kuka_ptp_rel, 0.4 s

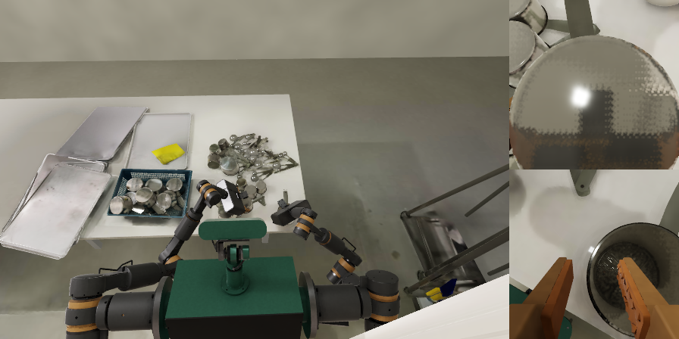R joints 153 -88 40 115 21 -109 -147, 429 -186 89, 46 25 -85, 49 -87 1, 24. L joints -136 -119 131 -92 -10 97 22, 481 -29 81, 17 -55 -82, -95 -30 0, 66. Camera -163 -27 1265, 57 -4 -82, -4 -100 2

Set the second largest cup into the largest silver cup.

R: GRIP(23.5)
L: PTP_REL {A1 -0.38, A2 -0.78, A3 -1.99, A4 1.09, A5 -1.99, A6 -1.13, A7 -2.26}
L: GRIP(54.9)
